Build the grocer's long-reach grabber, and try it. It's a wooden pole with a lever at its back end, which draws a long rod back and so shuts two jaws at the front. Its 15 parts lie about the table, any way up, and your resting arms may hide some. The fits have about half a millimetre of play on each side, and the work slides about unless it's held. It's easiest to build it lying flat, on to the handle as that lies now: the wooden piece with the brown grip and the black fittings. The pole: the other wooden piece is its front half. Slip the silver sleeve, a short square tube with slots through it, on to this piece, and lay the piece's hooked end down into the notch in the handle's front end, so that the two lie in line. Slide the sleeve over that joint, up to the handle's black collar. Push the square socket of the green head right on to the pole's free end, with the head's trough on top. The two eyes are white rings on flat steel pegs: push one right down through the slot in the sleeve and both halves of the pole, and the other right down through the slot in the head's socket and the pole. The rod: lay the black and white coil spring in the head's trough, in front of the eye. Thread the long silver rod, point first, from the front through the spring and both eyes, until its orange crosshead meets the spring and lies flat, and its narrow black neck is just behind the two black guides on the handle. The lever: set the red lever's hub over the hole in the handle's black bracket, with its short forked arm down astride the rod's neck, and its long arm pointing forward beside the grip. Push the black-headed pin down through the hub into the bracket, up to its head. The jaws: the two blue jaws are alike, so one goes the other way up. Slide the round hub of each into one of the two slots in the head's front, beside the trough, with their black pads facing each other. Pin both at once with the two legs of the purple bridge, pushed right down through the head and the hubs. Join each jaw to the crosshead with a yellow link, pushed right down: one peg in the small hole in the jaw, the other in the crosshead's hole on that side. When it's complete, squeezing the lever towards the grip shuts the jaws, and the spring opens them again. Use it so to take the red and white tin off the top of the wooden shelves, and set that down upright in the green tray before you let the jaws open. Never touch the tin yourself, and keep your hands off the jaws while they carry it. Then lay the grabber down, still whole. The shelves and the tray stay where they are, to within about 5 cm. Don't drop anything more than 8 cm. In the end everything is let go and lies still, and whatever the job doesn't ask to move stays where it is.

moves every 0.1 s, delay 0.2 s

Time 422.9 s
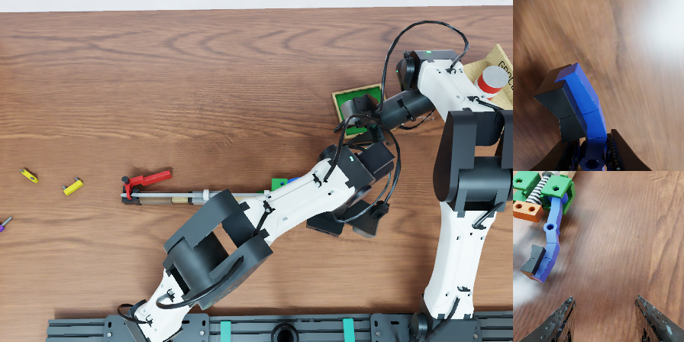C571 R535711339420557482476497597037 L528718299499600494466494406015

L499496496503502500490
L499496496503502500490
L499496496503502500490
L499496496503502500490
L500496496503502500490
L499496496
L499495498
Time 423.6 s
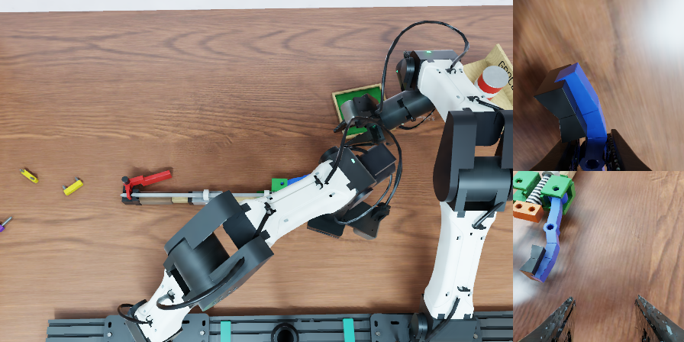C571 R535711339420557482476497597037 L528718299498600495466495406015

L499496499
L499496499
L499496499
L499496499
L499496499
L500497499
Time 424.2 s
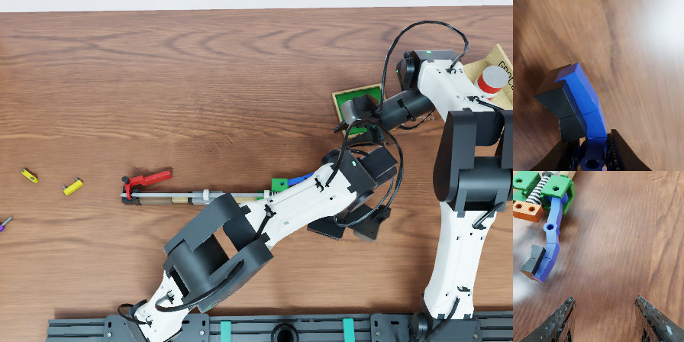C571 R535711339420557482476497597037 L528718298498600496465496406015

hold
hold
hold
hold
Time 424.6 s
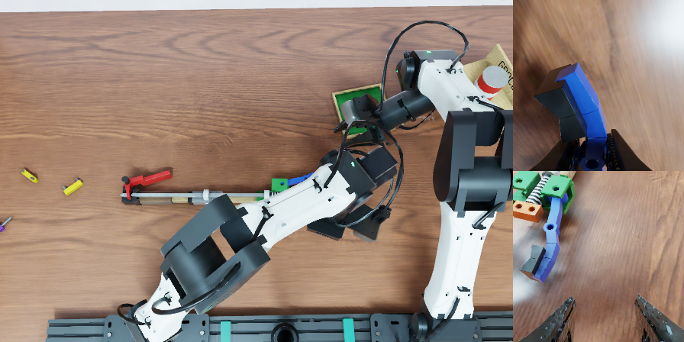C571 R535711339420557482476497597037 L528717298499600497465497406015

L498501501
L497502502499500500490
L496503504
L495504506498499500490
L494505507
L494505506
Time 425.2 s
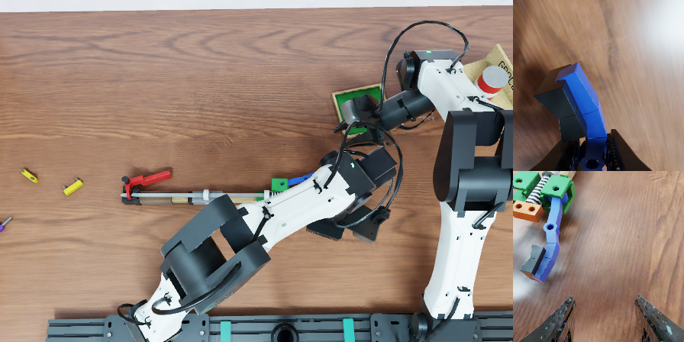C571 R535711339420557482476497597037 L528717298499600497465497406015

L493506507
L493507507497499500490
L494506506
L495506505
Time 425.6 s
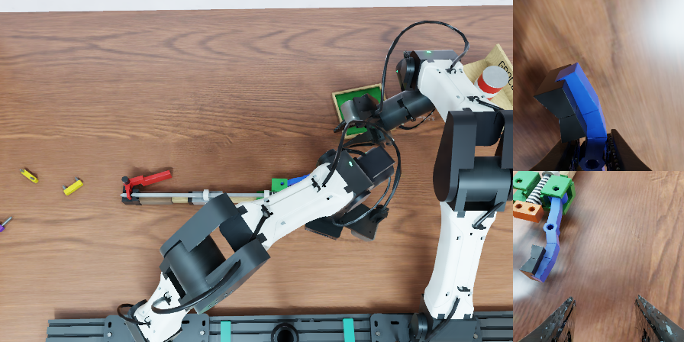C571 R535711339420557482476497597037 L527718299499600497465497406015

L496506502
L497506502
L497506502
L497505502
L497505502
L497505502
L497505502
L497505502
L498505501
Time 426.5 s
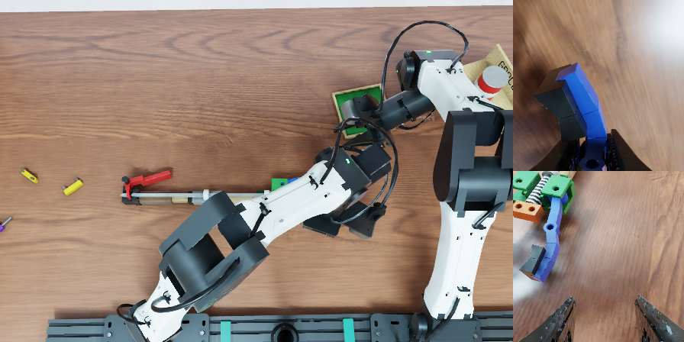C571 R535711339420557482476497597037 L526718300499600497465497406015

L499505500
L499505499
L499505499
L499505499
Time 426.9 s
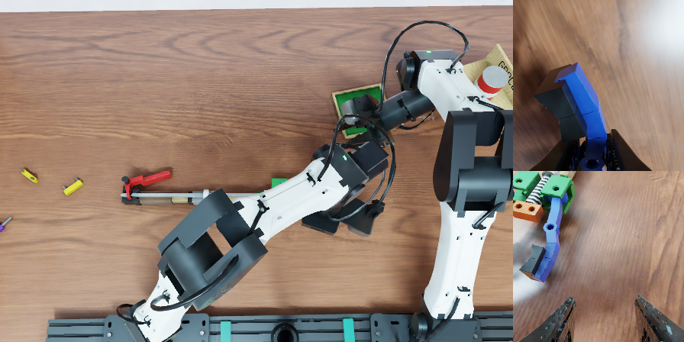C571 R535711339420557482476497597037 L526718301500600496465496406015

L499505500
L499505500
L499505500
L499505500
L499505500
L499505500
L499503500
hold
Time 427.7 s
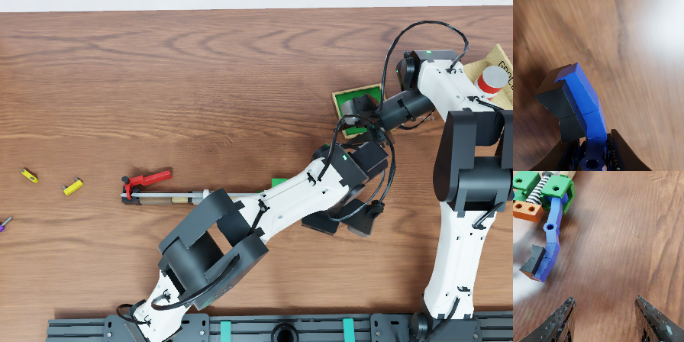C571 R535711339420557482476497597037 L526719301499600495465495406014

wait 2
L500501500
hold
L500503500
L500505500
L500506499499500501490
L499507498
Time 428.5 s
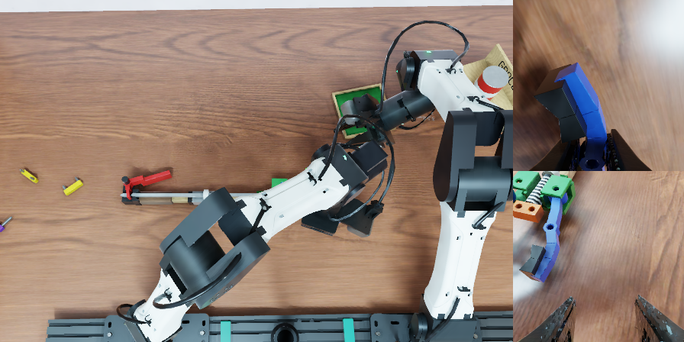C571 R535711339420557482476497597037 L526719301500600495466495406014

L499506498
L499504499
L500502499
L499502499
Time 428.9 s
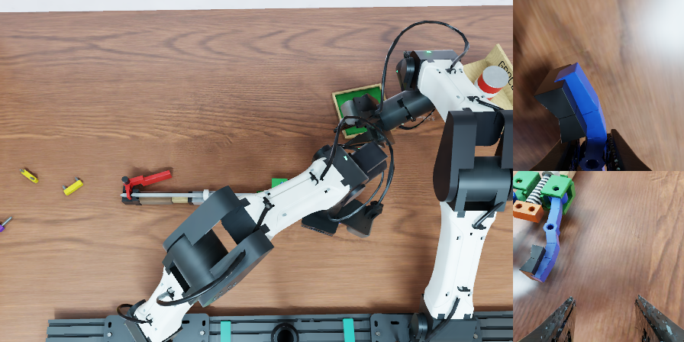C571 R535711339420557482476497597037 L526721301498600494466494406014

L499502499
L499502499
L499502499
L499502499
L499502499
L499502499
L499501499
L499501499
hold
L499501499
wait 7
L499499500
L499498501501501500490
L498496503
L497495504
L496493505501501499490
L495491505
L493491505
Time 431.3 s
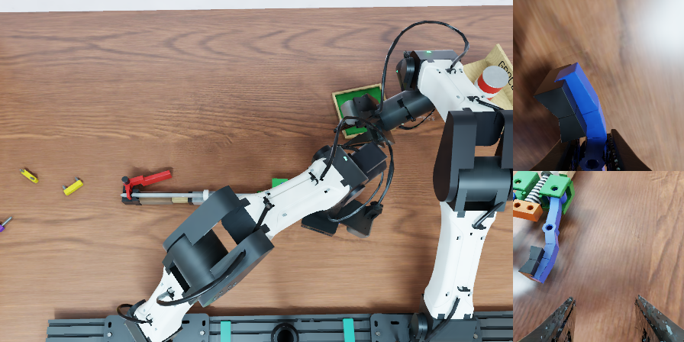C571 R535711339420557482476497597037 L526721300499600494465494406014

L493490506
L493490505
L493490505
L493490505
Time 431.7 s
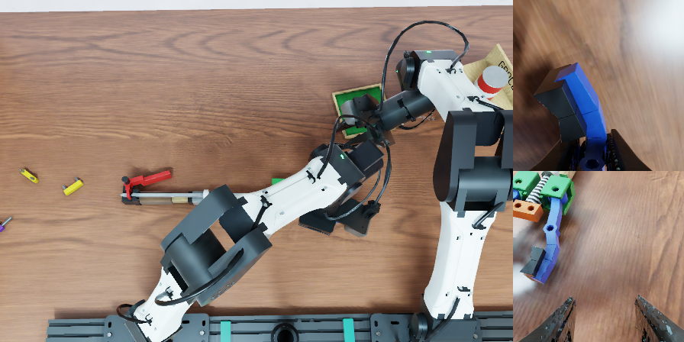C571 R535711339420557482476497597037 L524721301499600493465493407014

L493490504
L494490504
L494490504
L497490505
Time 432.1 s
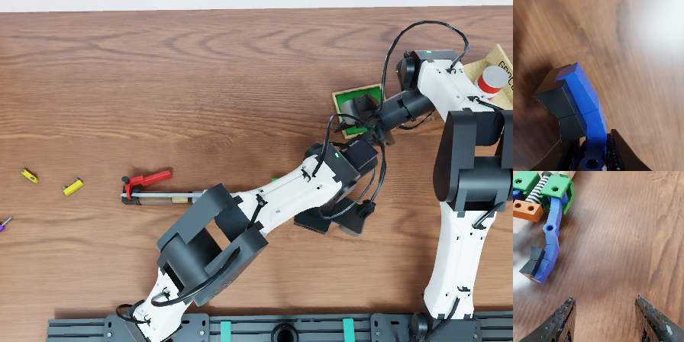C571 R535711339420557482476497597037 L521721301498600493465492407014

L499490505
L500493504502500499490
L499496504
L498499503501500500490
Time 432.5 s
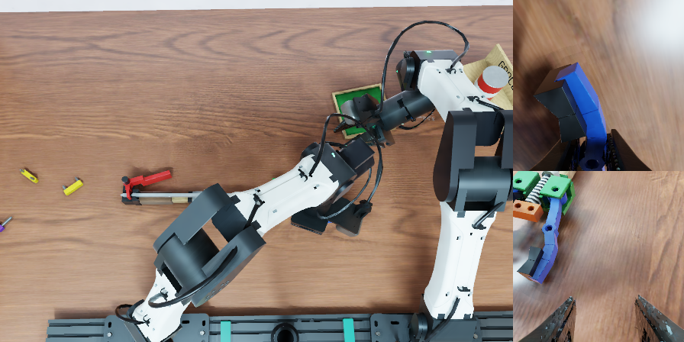C571 R535711339420557482476497597037 L521721301498600492465492407014

L498499503
L498499503
L498499503
L498499503
L498499503
L498499503
L498499503
L498499503
L498499503
L498498504
L497497505
L497496506
L497495507
L497495508501501499490
L497495509
L496497508
L495499507501501501490
L495499507
L495499507
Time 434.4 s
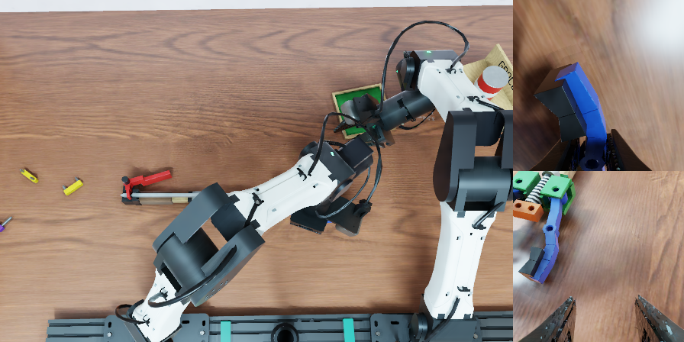C571 R535711339420557482476497597037 L521721301498600492464492407014

L496499507
L496499507
L496499507
L496498507
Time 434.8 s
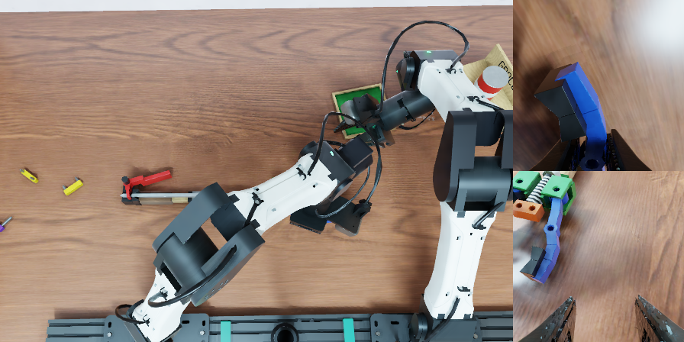C571 R535711339420557482476497597037 L520721301498600492463492407014

L496499507
L497499507
L497499507
L498499506
L498499506
L498499505
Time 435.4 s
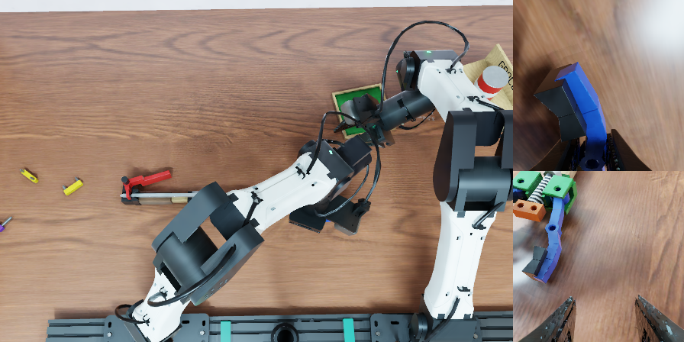C571 R535711339420557482476497597037 L520721302498600492463492407014

L499496506503500500490
L500493507503500499490
L500491506503500499490
L500490507504500499490
L500489508505500499490
L500489508505500499490
L500489509505500499490
L499492508505500500490
L499494508504500501490
L499494507504500501490
L499494508504500500490
L500494507504500500490
L500494506504500500490
L500494506503500500490
L501494506503500500490
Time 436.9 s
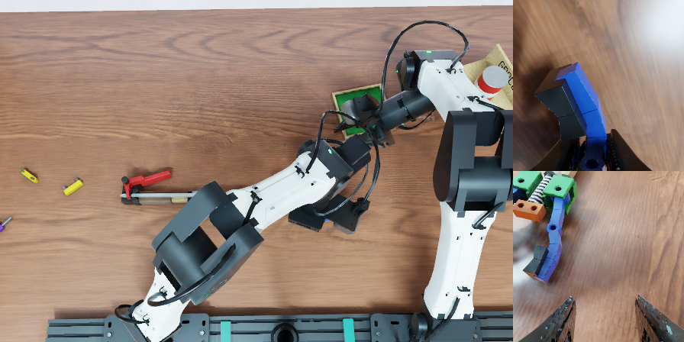C571 R535711339420557482476497597037 L519721303497600493464492407014

L501494506503500500490
L501494506503500500490
L501494506503500500490
L501494506504500500490
L502494506504500499490
L502494505503500499490
L501494505
L501494505
L501494504
L501494505
L502494504
L502494505
L502494505
L501494505
L502494505
L502494505
L501494505
L501494505
L501494505
L502494505503500499490
L502494506504500500490
L501495507504500500490
L502495508505500500490
L502495508504500499490
L502495507504500499490
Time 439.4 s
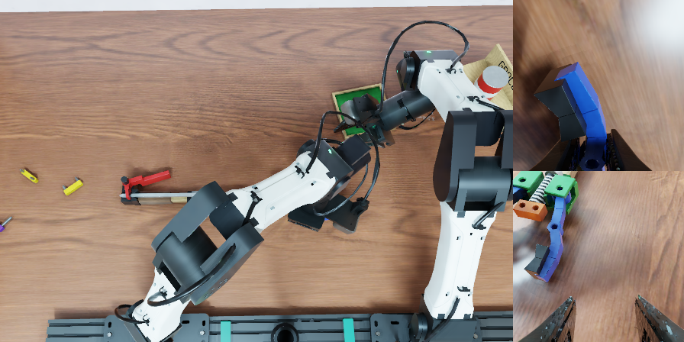C571 R535711339420557482476497597037 L519721303497600494464493407014

L502495506504500499490
L502495505503500499490
L502495504
L502495504
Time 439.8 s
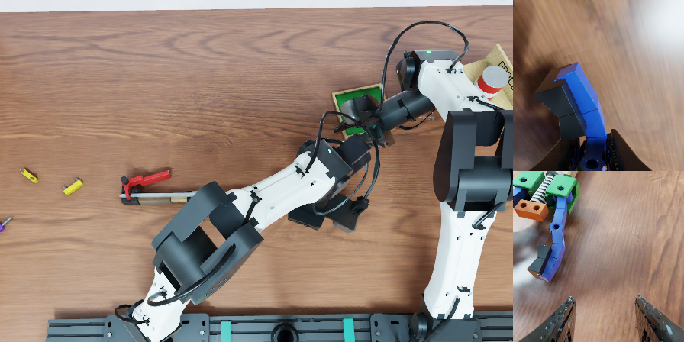C571 R535711339420557482476497597037 L519721304497600495464494407014

L502495504
L502495504
L502495504
L502495504
L502495504
L502495503
L502495503
L502495502
L502495502
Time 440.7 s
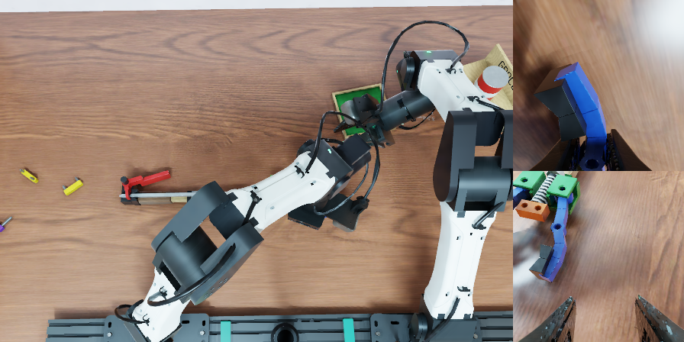C571 R535711339420557482476497597037 L519721304497600496464495407014

L502495502
L502495502
L502495502
L502495502
L502495502
L502495502
L502496502
L502496502501500499524
L502496502501500499524
L502497501501500499518
L503498499
L503500498
L504500497
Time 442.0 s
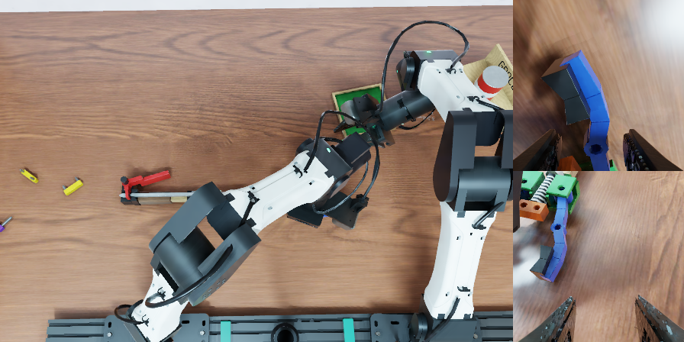C571 R535711339420557482476497597037 L519720306496600498464497407037

L506492499499501498500
L509485500500501496500
L510475501501501495500
L507470499500501496500
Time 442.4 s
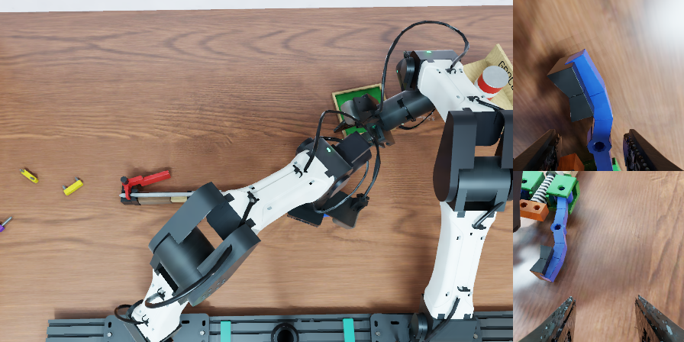C571 R535711339420557482476497597037 L520718307498600500464499407037

L499468497499496497500
L491469496498491498500
L468478495497474497540
L451487495497460496540
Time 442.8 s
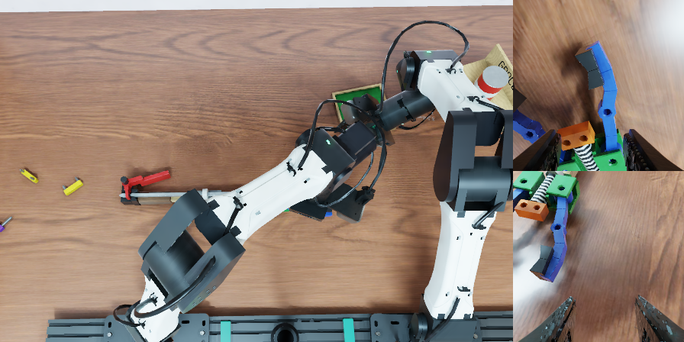C571 R535711339420557482476497597037 L519707307500600501465501406037

L432498490494448497534
L427507487493442497517
L427511484491439496508
L428511483491437494500
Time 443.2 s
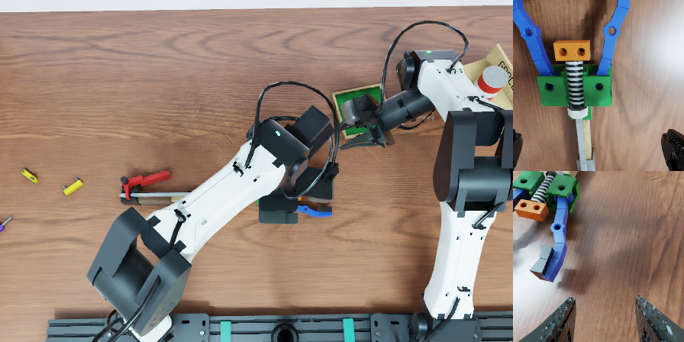C571 R535711339420557482476497597037 L497701308502600504511504401093

L430511484491437493500
L431511484491438493500
L432511484491439492500
L433511484492439491500
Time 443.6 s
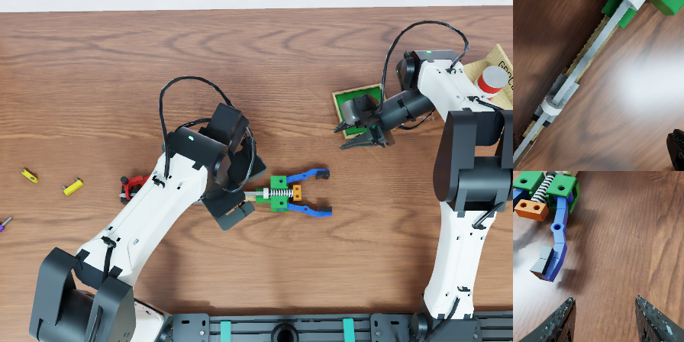C571 R535711339420557482476497597037 L469701306504600504571501429093

L434511484492440491500
L436511484492441490500
L437511485492442489500
L438511485493442488500
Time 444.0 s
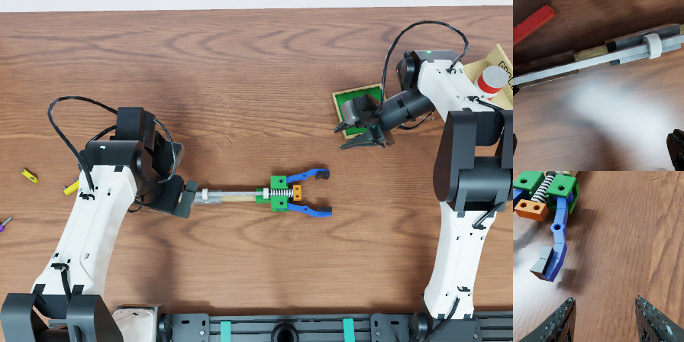C571 R535711339420557482476497597037 L442701305505600507599496490093

L439511488493442487500
L439510493494442486500
L437507499496442487500
L436506500498442487500
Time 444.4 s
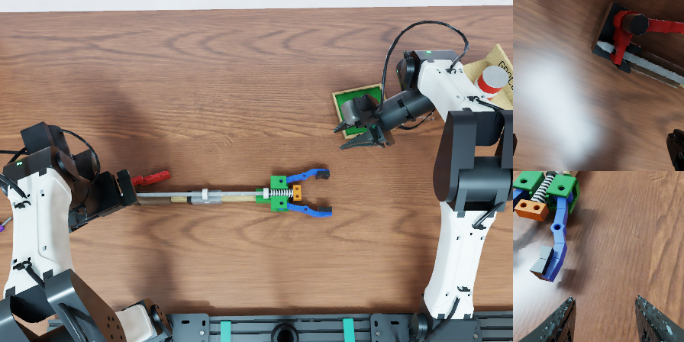C571 R535711339420557482476497597037 L416702300507599508584490553093

L436507500498441486500
L436507501499440485500
L435508502499439485500
L435509503500439485500
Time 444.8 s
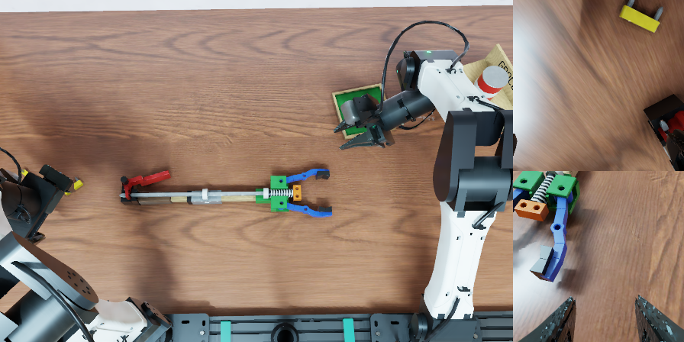C571 R535711339420557482476497597037 L391702298508599511536487592093

L434510504501438485500
L434511504501437484500
L437513504502439484500
L440516505502441484500
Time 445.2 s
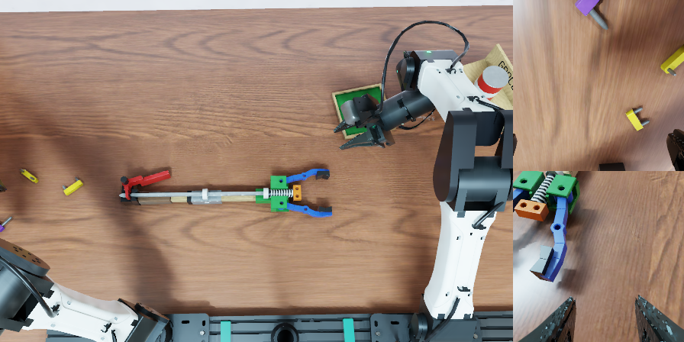C571 R535711339420557482476497597037 L365701297506598516474486595093

L460526508501454484500
L477536510501466485500
L498543512500480485500
L507545512500489486500
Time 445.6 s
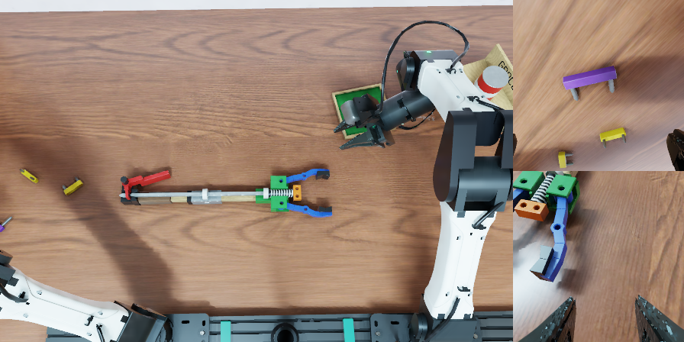C571 R535711339420557482476497597037 L346704298504598520430489571093

L510538511501494489500
L509532511501497492500
L512526509501498492500
L515526507500499490500
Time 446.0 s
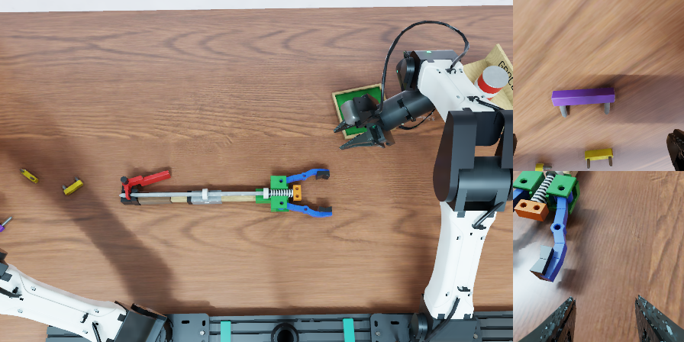C571 R535711339420557482476497597037 L345710299507598520424492565093

L516526506500499490500
L516525506500499490500
L516525506500499490500
L516525506500499490500
L516525506500499490500
L516525505500499490500
L513523504500500491500
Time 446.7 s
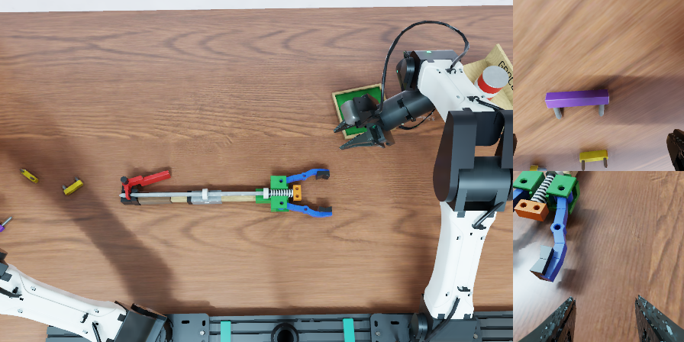C571 R535711339420557482476497597037 L345711299507598520423492564093

L511518504500500493500
L510516504500500494500
L510515504500500494500
L511515504500500494500
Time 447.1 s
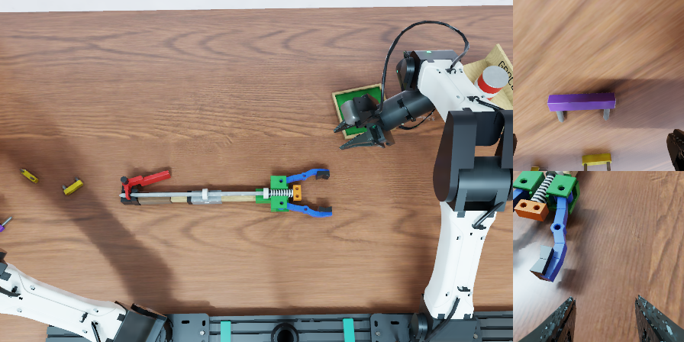C571 R535711339420557482476497597037 L346713299509598520423494564093

L510515504500500494500
L511515504500500494500
L510515504500500494500
L510515504500500494500
L510515504500500494500
L510515504500500494500
L510515504500500494500
L510513504500500494500
L508509503500500496500
L504504503
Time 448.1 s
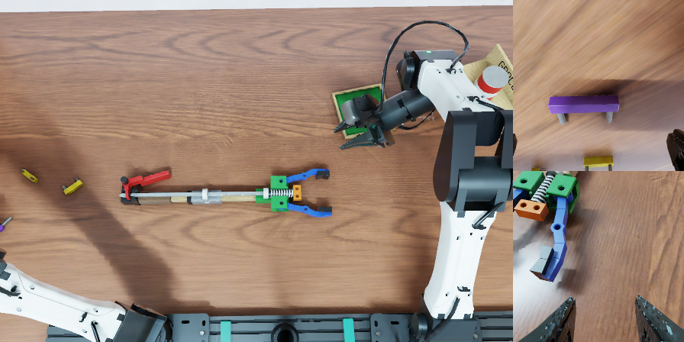C571 R535711339420557482476497597037 L347715300513597520423497563093

L503501503
L502501503
L502501503
L503505504
L504509505
L505514506500501499500
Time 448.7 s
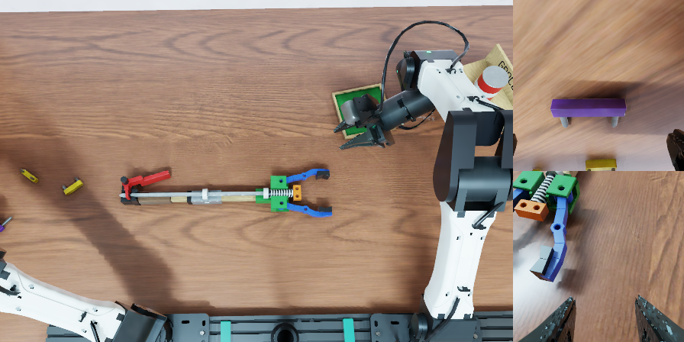C571 R535711339420557482476497597037 L348716300514597520422498563093

L505514506
L505514505500501498500
L505512505
L503509504
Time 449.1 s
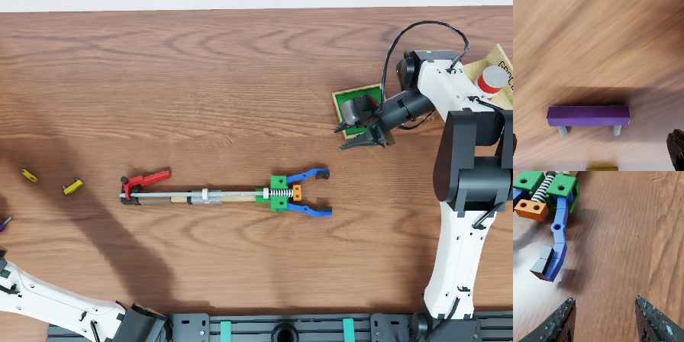C571 R535711339420557482476497597037 L349720301515597520423499563093

L503508504
L503509504
L503509504
L503508504
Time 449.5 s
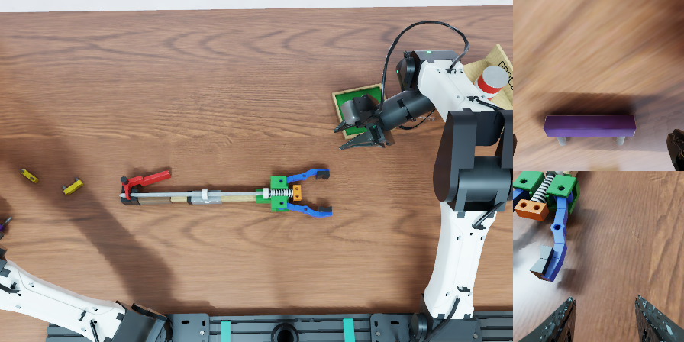C571 R535711339420557482476497597037 L349723301515597520423499563093

L503507503
L502505503
L502503503
L502502503
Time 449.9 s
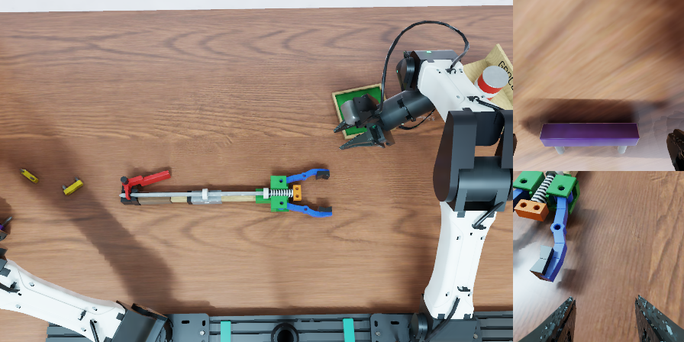C571 R535711339420557482476497597037 L350724301516597520423499563093

L502502503
L502502503
L501502503
L501502503
L501502503
L501502503
L501502503
L501502503
L501502503
L501502503
L501502503
L501501503
L501501502
hold
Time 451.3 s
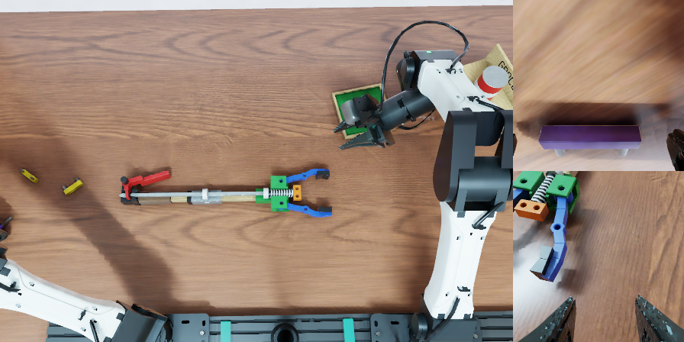C571 R535711339420557482476497597037 L350725302516597520423500564093

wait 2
L499500499
L499501498
L498502497499499501500
L497502497
L499501496
L499501496
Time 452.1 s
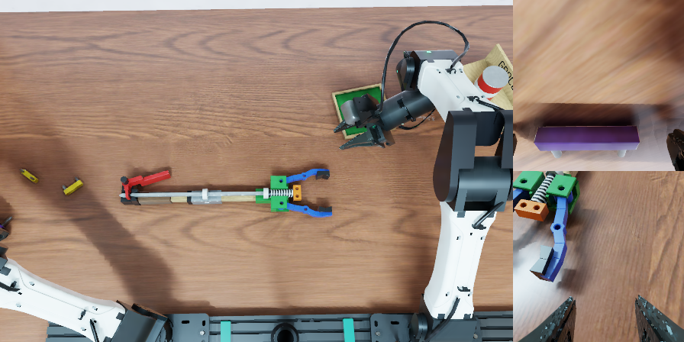C571 R535711339420557482476497597038 L350725302515597520423499564093

L499501496
L498500496
L498500496
L498500496
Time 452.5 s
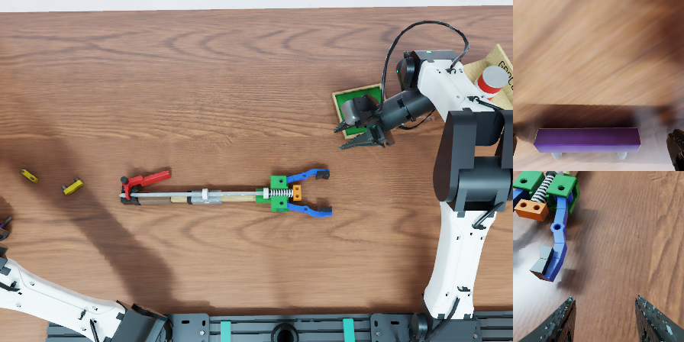C571 R535711339420557482476497597038 L350726302515597520423499563093

L498500496
L498500496
L498500496
L498500496
L498500497
L499500498
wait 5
L499500499500500500460
L500500499500500500460
L500500500500500500460
L500500500500500500460
L500500500500500500460
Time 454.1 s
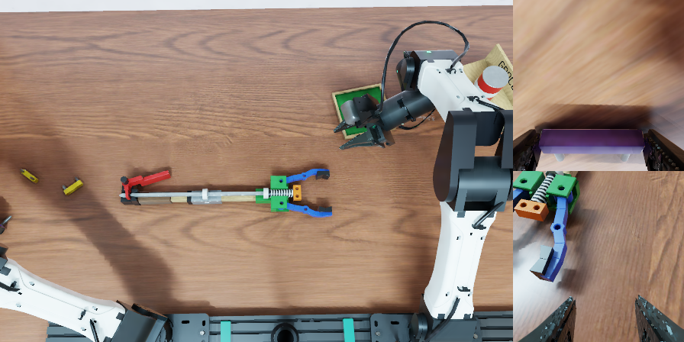C571 R535711339420557482476497597038 L350726302515597520423499563061

L500500500500500500460
R500493495500507500500 L496488502501500503490
R500485489500515501500 L493476503502500505490
R500473482498521501500 L492464504503500506490
